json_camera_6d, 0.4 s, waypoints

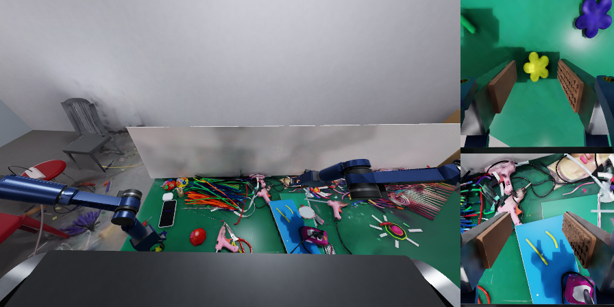R 328 157 726, -11 38 92, 98 18 5, 52. L -344 450 691, -1 74 67, 67 -50 55, 44. Base. Camera 822, 1 -74 -67
{"right": {"position": [0.328, 0.157, 0.726], "rotation": [0.152, -0.908, 0.391, 0.982, 0.185, 0.047], "gripper": 0.052}, "left": {"position": [-0.344, 0.450, 0.691], "rotation": [-0.739, -0.458, 0.494, 0.673, -0.495, 0.549], "gripper": 0.044}, "base": [0.000, 0.000, 0.000]}

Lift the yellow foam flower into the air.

{"right": {"position": [0.328, 0.157, 0.726], "rotation": [0.156, -0.907, 0.391, 0.981, 0.188, 0.045], "gripper": 0.052}, "left": {"position": [-0.343, 0.454, 0.694], "rotation": [-0.750, -0.451, 0.484, 0.662, -0.503, 0.556], "gripper": 0.039}, "base": [0.000, 0.000, 0.000]}
